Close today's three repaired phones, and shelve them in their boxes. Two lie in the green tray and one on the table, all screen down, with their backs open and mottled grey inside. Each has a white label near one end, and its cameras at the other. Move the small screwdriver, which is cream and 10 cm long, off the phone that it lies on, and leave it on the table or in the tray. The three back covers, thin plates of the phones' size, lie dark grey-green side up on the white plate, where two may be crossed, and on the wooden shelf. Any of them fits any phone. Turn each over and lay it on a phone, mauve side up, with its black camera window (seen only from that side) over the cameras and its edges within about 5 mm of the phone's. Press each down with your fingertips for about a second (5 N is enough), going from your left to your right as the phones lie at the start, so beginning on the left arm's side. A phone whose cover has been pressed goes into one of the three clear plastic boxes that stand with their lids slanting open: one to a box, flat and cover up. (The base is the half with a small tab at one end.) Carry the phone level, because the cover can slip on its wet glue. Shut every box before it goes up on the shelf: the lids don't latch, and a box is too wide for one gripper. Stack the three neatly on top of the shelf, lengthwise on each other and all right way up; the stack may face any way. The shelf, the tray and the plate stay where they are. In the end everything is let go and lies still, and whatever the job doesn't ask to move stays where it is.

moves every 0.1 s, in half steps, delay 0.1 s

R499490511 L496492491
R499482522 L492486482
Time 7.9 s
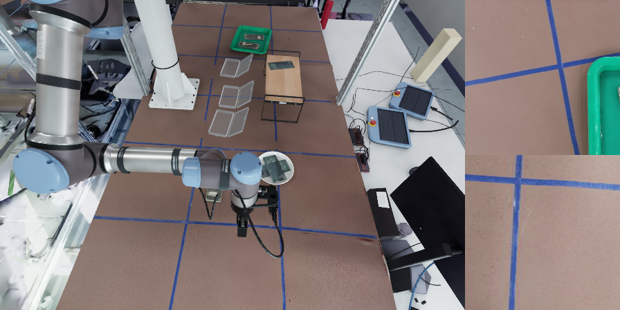C556 R501698320499599490498490401088 L548689736504600502474503403088

R496454553 L478464454500496500500
R496430582503502499500 L464444428
R492402619 L448420394499492502500
R491378646505502498500 L436400367499492502500
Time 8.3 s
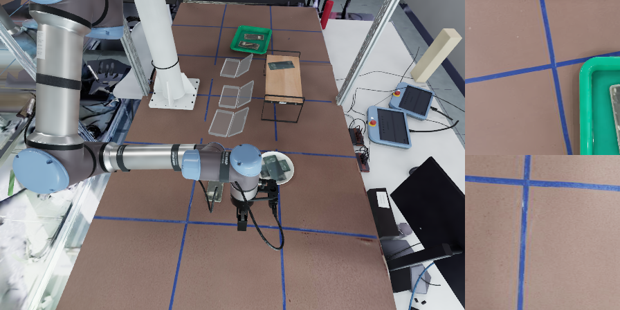C556 R501694325499599490498490401088 L546685731504600502475503403088

R488362664505502498500 L428386349499490502500
R487352678507502499500 L422378339499490502500
R487348682507502499500 L418372332498490504500
R485346686507502499500 L415370330498490504500
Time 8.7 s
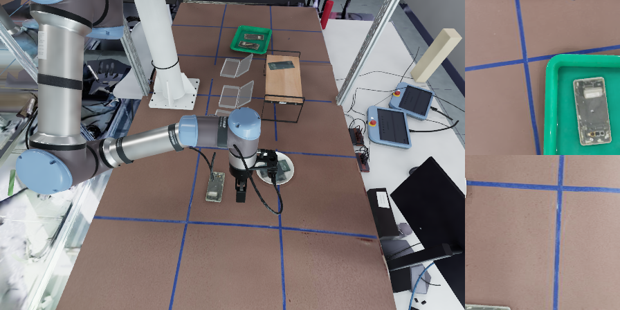C556 R500678343499600492497492400088 L538672714503600501479502402088

R485344686505502498500 L416370329498490504500
R485344686505502498500 L416368329499490502500
R485344686505502498500 L416370329499490502500
R484344687505502498500 L416370329499490502500
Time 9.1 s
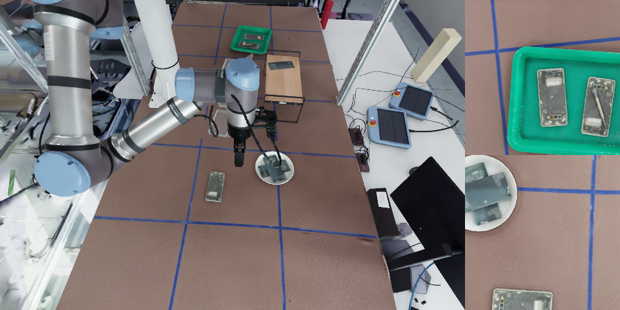C556 R499660366500600495496495400088 L528656694502600501484501401088

R484344687505504498500 L416370329499490502500
R484344687507504499500 L415370330499490502500
R485352678506502501500 L419378340499490502500
R486360668504502500500 L423384349499490502500
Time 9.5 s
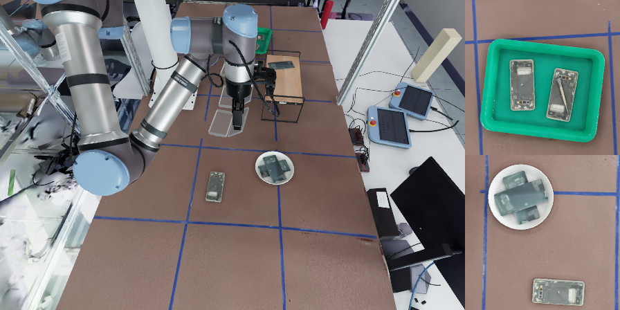C556 R498641388500600497494497400088 L519641673501600501488501401088

R487378645 L434402371499492502500
R487394625503502499500 L442416389499492502500
R488420596 L455436416
R490442572 L466452438
